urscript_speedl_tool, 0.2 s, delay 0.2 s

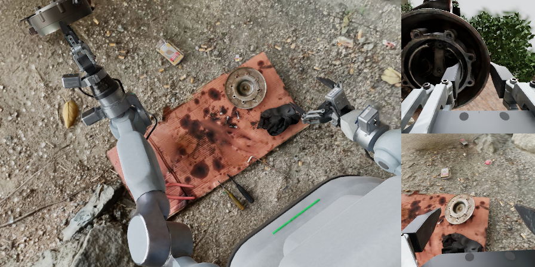R 284 1028 237, -56 56 61, 73 -1 68, 101. L -317 846 349, -43 -53 73, 26 -85 -47, 40. Camera 1283, 0 99 11, 100 0 0

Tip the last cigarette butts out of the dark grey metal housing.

speedl(in_tool([0.000, 0.000, 0.000, 0.00, 0.00, 0.00]), a=5) # right
rq_move(0) # right
speedl(in_tool([0.006, 0.098, 0.042, -0.29, 0.00, 0.01]), a=5) # left
rq_move(255) # left
